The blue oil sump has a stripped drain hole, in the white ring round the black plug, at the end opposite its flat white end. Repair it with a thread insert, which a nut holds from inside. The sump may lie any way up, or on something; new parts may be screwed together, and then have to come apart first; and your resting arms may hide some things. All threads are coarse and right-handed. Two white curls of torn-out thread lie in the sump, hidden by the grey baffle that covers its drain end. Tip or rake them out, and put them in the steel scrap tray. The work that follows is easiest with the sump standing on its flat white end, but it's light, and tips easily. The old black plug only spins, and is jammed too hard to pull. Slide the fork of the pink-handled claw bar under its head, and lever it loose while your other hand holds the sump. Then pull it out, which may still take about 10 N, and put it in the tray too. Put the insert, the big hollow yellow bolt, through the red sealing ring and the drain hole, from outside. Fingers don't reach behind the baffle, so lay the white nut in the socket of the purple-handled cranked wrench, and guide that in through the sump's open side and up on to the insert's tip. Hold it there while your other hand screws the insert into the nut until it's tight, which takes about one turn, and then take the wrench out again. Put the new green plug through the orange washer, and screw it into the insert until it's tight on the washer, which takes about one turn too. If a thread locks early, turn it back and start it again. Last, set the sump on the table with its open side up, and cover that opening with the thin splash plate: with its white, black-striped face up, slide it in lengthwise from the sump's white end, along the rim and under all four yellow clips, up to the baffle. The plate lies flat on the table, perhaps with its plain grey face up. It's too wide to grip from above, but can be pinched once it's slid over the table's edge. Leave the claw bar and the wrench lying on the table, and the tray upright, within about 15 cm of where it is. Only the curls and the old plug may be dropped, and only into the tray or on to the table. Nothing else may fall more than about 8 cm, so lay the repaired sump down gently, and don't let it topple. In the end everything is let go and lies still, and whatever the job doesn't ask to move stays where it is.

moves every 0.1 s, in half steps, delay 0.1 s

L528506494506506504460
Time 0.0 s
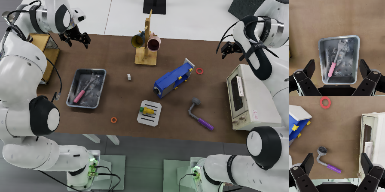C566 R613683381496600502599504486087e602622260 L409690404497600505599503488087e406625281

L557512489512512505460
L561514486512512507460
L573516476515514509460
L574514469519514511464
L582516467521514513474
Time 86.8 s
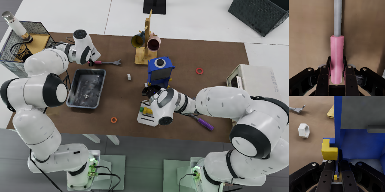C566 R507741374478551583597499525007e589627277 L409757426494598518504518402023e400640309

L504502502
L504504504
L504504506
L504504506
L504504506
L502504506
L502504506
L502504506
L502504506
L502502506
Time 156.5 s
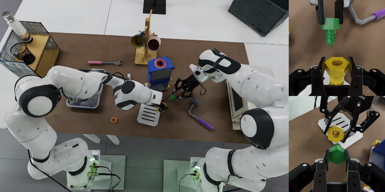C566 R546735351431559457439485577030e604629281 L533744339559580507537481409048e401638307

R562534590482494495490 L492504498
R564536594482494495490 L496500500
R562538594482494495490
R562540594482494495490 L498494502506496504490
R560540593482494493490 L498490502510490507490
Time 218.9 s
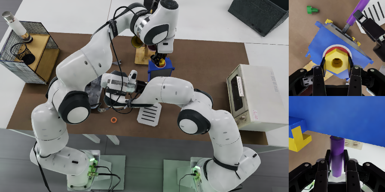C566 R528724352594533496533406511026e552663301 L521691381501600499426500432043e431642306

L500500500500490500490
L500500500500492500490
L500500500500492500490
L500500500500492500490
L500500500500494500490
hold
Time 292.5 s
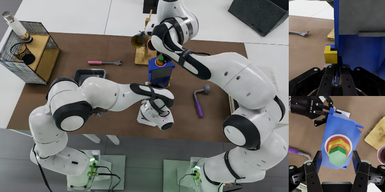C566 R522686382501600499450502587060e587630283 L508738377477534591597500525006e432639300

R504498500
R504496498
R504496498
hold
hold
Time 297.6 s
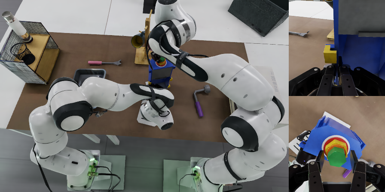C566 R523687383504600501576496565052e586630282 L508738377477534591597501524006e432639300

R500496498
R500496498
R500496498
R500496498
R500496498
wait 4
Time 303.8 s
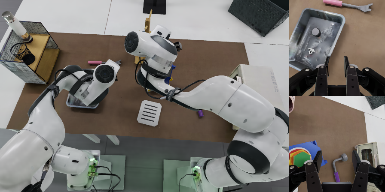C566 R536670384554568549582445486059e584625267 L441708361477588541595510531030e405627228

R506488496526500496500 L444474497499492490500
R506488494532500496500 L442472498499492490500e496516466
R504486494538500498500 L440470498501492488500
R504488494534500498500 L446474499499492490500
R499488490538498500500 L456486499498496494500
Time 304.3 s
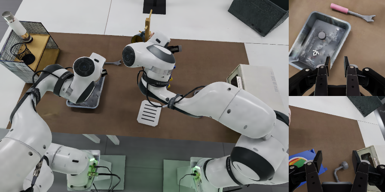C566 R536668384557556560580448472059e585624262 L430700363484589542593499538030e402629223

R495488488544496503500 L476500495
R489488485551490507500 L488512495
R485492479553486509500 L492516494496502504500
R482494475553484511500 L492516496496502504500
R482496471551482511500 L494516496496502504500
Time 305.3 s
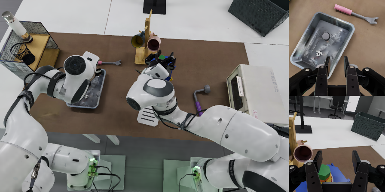C566 R525669379538518591592485465059e589622248 L427700362484590541593500538030e402631221

R477564457523472517500
R484566465517478513500
R488556471513482509500
R493546486508486506500
R496536498504488504500
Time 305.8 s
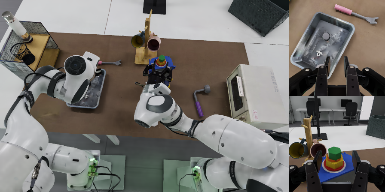C566 R521680373525509596597498475059e590622245 L427700362484590541593500538030e403631221

R496530506502490502500
R497528510500492502500
R497528514500494500500
R499528516
R499528516498494500500
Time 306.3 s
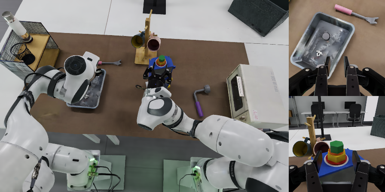C566 R521684374521507597598500479059e589622246 L427700362484590541593500538030e403631221

R501528516
R501524514
R501518512
R500512508
R500508508
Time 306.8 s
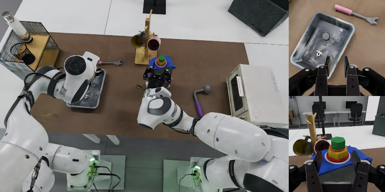C566 R520687375521507598598501479059e589622248 L427700362484590541593500538030e403631221

R500508506
R500508506
R502508506
R502506504
hold
hold
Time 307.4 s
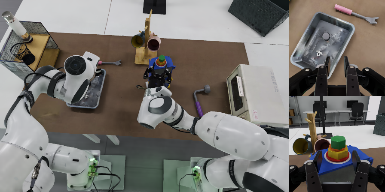C566 R521688376519508598598501480059e588622249 L427700362484590541593500538030e403630221

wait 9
R505498514
R508500526502500500500
R510500533
R506504530
R502506530
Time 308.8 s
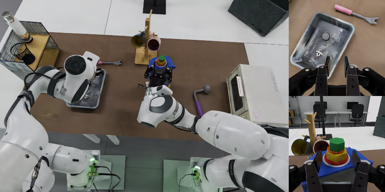C566 R522687379519507598598499481059e588622249 L427700362484590541593500538030e403630221

R498506530
R496506530
R496506532
R496508534500500504500
R496508534
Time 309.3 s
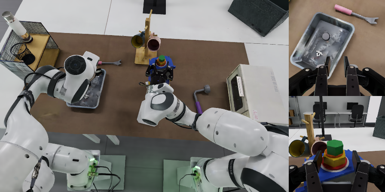C566 R523687382519506598598498481059e588622251 L427700362484590541593500538030e403630221

R496508528
R495506522
R493504516500500506500
R493504514500500506500
R493504512500500506500
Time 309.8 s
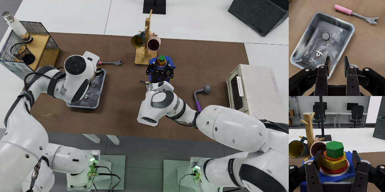C566 R524687384519506598598498481059e588622253 L427700362484590541593499538030e403630221

R493504512500500506500
R493504512
R494504508
R496502504
hold
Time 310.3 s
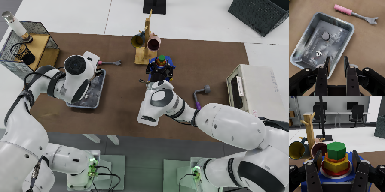C566 R523688386519506598598500481059e587622254 L427700362484590541593499538030e402630221

hold
R498498496
R500498496
R502498496
R502498498
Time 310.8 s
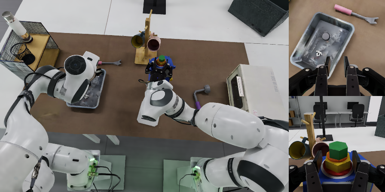C566 R523688385519507598598500481059e587622255 L427700362484590541593499538030e402630221

R504498498
R504498498500500500460
R502498498500500500460
R502498498500500500460
R502498496500500500460
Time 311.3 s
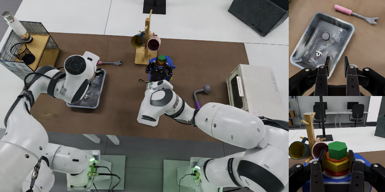C566 R523688386519507598598500481044e587622255 L427700362484590541593499538030e402630221

R500498496500500500460
R500498496500500500460
R500500496500500500460
R500498496
R502500496
R502500496
R500498496
R500480498
R500460498
R502438498
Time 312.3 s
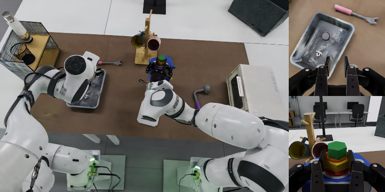C566 R523688385519507598598501481044e588622254 L427700362484590541593499538030e402630221

R502418496
R518414473502508498490
R535414448506514498490
R541422443508514498490
R550432429508516496490
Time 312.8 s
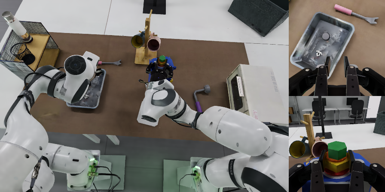C566 R524685380521512597598501479044e590622248 L427700362484590541593499538030e402630221

R559438420510520495490
R567440412510524493490
R568440406512524493490
R568440404512524493490
R568440406512524493490
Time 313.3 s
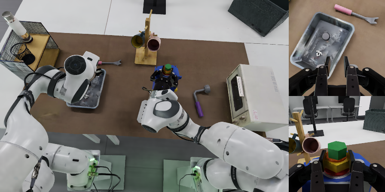C566 R532685366530513595595501470044e594622237 L427700362484590541593499538030e402630221

R554438433512518493490
R554438433512518493490
R556440428512520493490
R561442418511522491490
R561444408509522491490
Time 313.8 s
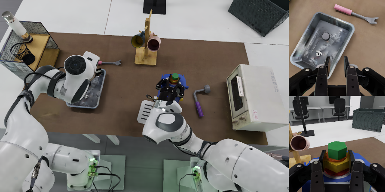C566 R540685353539513591592502461044e599624226 L427700362484590541593499538030e402630221

R562442404509522491490
R559442412509522491490
R559440412509522491490
R559442412509522491490e542534425
R550444427509518491490e534532436
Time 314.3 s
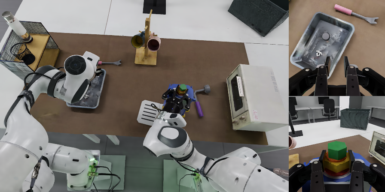C566 R549686337548512587587501451044e605627218 L427700362484590541593499538030e402630221

R540456439509514491490
R535466450509512491490
R526480466508512494490
R519488477508510494490
R511490487510508493490
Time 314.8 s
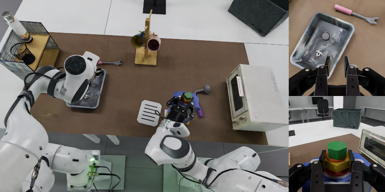C566 R554688330552511585585500448044e609629213 L427700362484590541593499538030e402630221

R511502491508508496490
R517504523494508498490
R523508555482508501490
R524508559480508501490
R525512581470508502490
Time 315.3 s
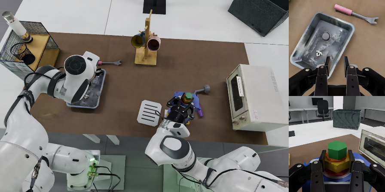C566 R555688332552513584585500447044e608629213 L427700362484590541593499538030e402630221

R526518591464506502490
R521518581468506500490
R521524589464504500490
R520528593462504500490
R517526583466504498490
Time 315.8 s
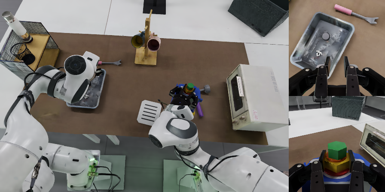C566 R558688345552530580585494448044e607627218 L427700362484590541593499538030e402630221

R519534587464504498490
R518542591460504498490
R517540579464504498490
R519546583462504500490
R521552587458504501490
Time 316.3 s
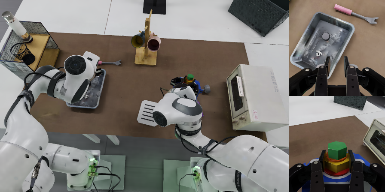C566 R560692359550544574586487450044e604624228 L427700362484590541593499538030e402630221

R518548571462504500490
R519554577460504502490
R519558581456504503490
R516552569462504502490
R516560571460504502490
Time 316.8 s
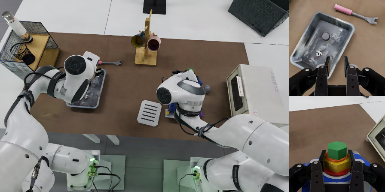C566 R563698371549560563586479453044e600621240 L427700362484590541593499538030e402630221

R513568575458502503490
R510560564464502502490
R510568568462502502490
R510572570460502504490
R508564560464502504490
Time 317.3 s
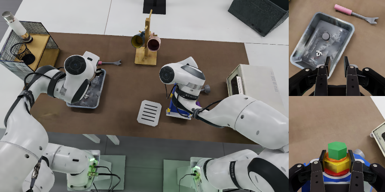C566 R565707381548572550587472458044e595621253 L427700362484590541593499538030e402630221

R510568566462502504490
R508572570460502506490
R506562560464502506490
R506570560464502506490
R506576558462502504490
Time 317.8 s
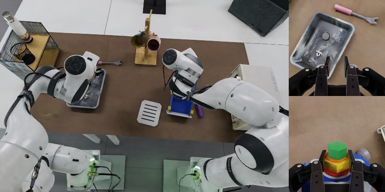C566 R567719390545582535588468465044e591624268 L427700362484590541593499538030e402630221

R505564548466504504490
R505570548464504504490
R507576548460504504490
R504564540464504504490
R504570540462504504490
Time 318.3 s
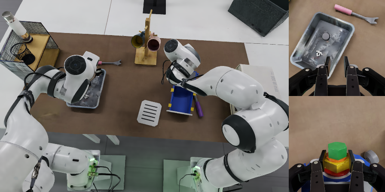C566 R568732397542589519589464472044e587630282 L427700362484590541593500538030e402630221

R504572540462504504490
R502554532468504504490
R502550530470504504490
R502544528472504504490
R501538524476504503490
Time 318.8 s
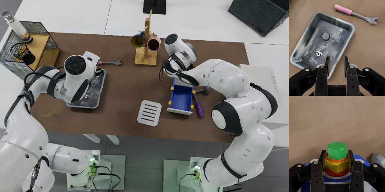C566 R568743401540592504590462477044e584638295 L427700362484590541593500538030e402630221

R501534522476504503490
R503530520478504503490
R503526518480504503490
R503524514482504503490
R503520512482504503490
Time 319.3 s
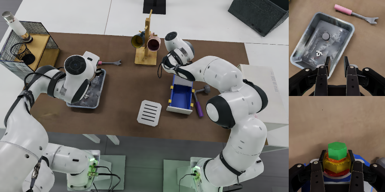C566 R568750403538592496590462481044e583644302 L427700362484590541593500538030e402630221

R503516512484504503490
R503516510484504501490
R503516510484504501490
R504516508484504503490
R504512508486504503490
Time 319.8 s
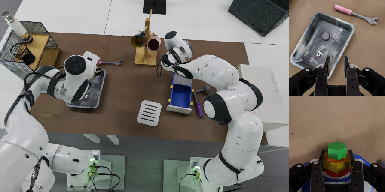C566 R568753404538592491590461483044e582647305 L427700362484590541593500538030e402630221

R504506506490504503490
R504506504490502503490
R504506502490502503490
R504506502490502503490
R504506502490502503490
